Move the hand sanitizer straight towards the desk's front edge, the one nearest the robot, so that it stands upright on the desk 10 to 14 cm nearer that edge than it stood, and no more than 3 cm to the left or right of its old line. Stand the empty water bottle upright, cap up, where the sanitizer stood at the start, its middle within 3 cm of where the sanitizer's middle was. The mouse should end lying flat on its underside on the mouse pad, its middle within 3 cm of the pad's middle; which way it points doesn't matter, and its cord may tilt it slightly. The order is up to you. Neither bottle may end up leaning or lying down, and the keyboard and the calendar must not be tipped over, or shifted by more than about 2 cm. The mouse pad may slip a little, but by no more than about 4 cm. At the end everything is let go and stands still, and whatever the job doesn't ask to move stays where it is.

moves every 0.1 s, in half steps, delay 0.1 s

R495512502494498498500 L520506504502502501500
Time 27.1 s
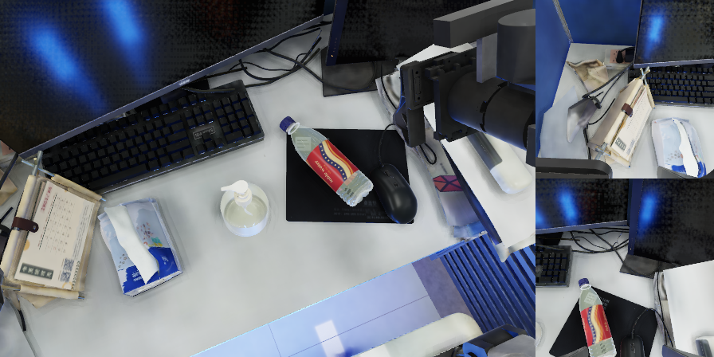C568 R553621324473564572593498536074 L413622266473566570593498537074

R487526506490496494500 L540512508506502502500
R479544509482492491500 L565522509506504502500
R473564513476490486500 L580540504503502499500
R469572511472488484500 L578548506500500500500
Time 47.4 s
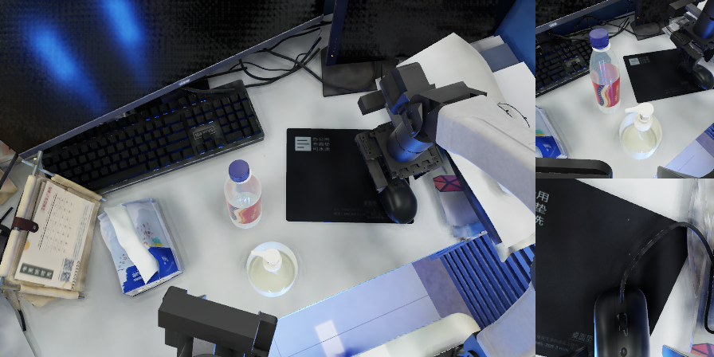C568 R562681320501599516594494534074 L489644261522554581596501473074

R501530481494494500500
R500532483494496500500
R500532483494496500500
R501534481494496500500
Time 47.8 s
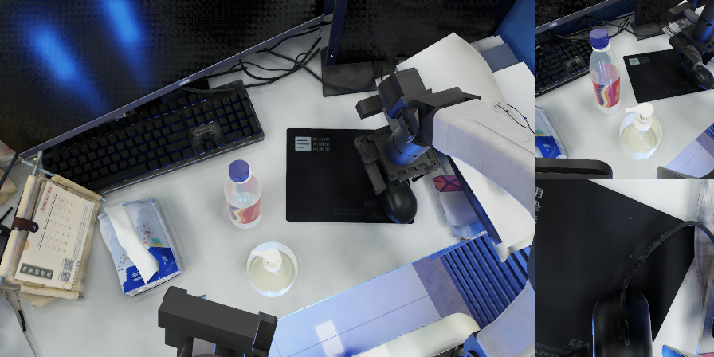C568 R562684320501599515594494534074 L489644261522554581596501473074

R501526481496496500500
R501520481496496500500
R501516481496496500500
R500514483496496500500
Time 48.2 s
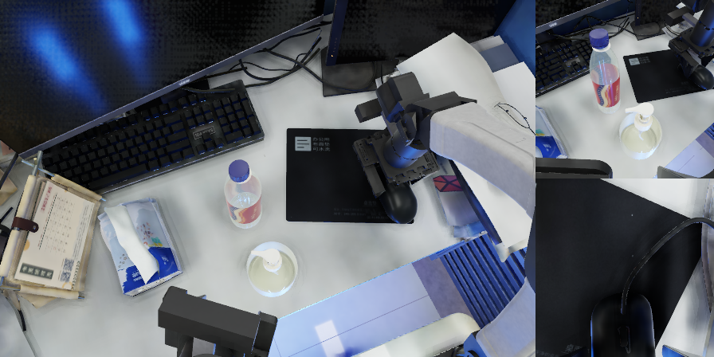C568 R562685320501599515594494534074 L489644261522554581596501473074

R500512483496496500500
R501508487496496500500
R499504493
R497502497
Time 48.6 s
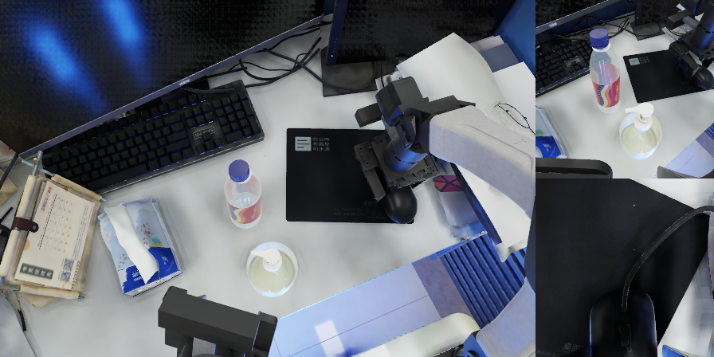C568 R563687319502599514593494535074 L489644261522554581596501473074

hold
hold
hold
R498500499499500502463
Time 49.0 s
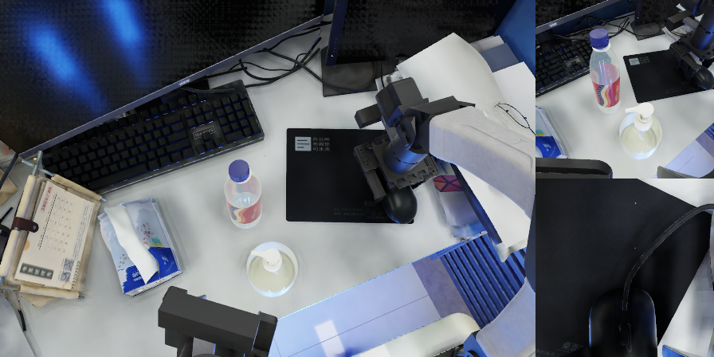C568 R563687318502599513593494536074 L489644261522554581596501473074

R498500499499500502463
R498500499499500502476
R497500501500498500477
R499500502500500500477
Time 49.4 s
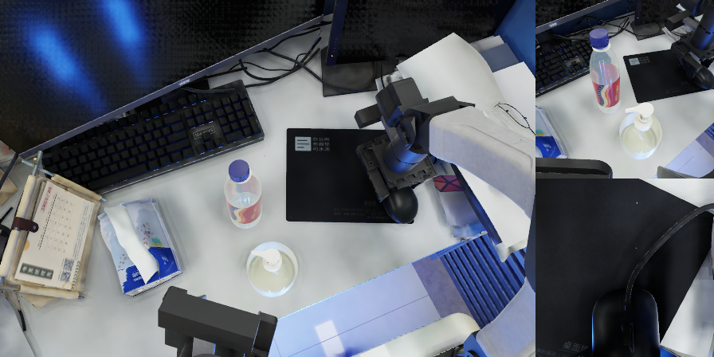C568 R563687318501599513593494536061 L489644261522554581596501473074

R499500502500500500477
R499482502
R500466500
R474454515502508501490
R447442539507516503490
R448450548514516503490
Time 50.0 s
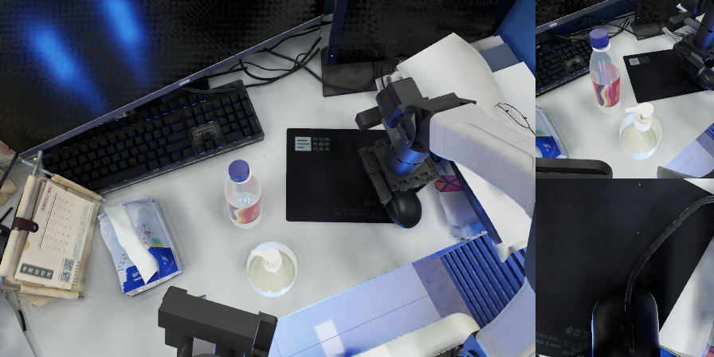C568 R561683317502600509594495535061 L489644261522554581596501473074

R440470547510522502490
R436486541504528500490
R430490545504530500490
R433490544507530499490
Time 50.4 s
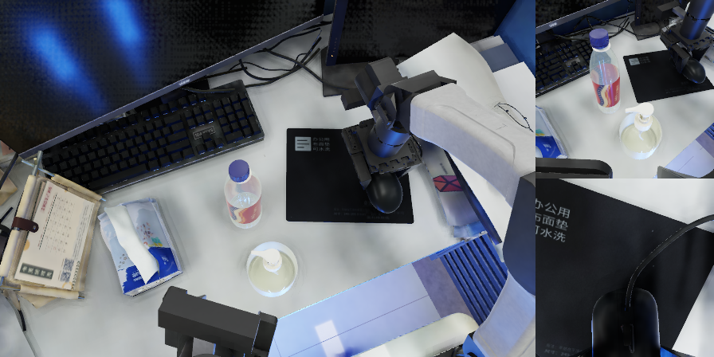C568 R551682323501600510596496526061 L489644261522554581596501473074

R444488542509530499490
R455490538508528497490
R469500528508522497490
R479508524508516497490
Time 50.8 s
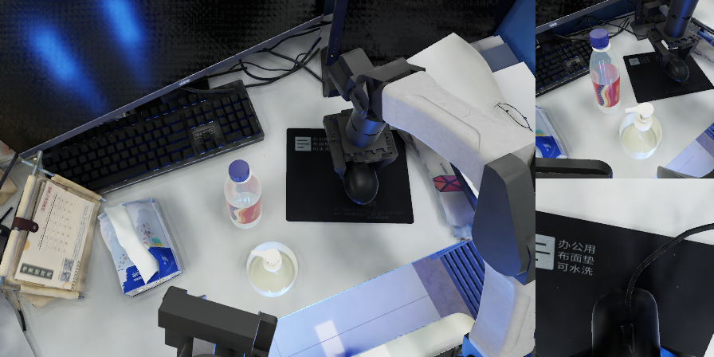C568 R543682327502600510599497515061 L489644261522554581596501473074

R486508518508510497490
R489504521508506497490
R492504519508504497490
R493506517508504497490
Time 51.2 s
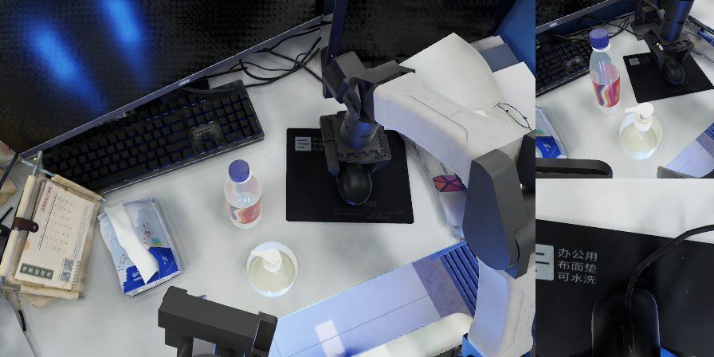C568 R542685327502600509599496513061 L489644261522554581596501473074

R495506517508504497490
R497510512507504494490
R499510508505504493490
R500506504504502495490
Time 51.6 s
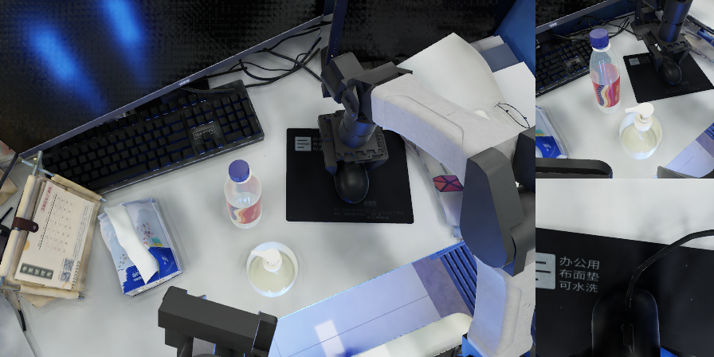C568 R541687329502599511599497512061 L489644261522554581596501473074

R503502503504502495490
R503502503502502494490
R504500502502502494490
R503500503502502494490
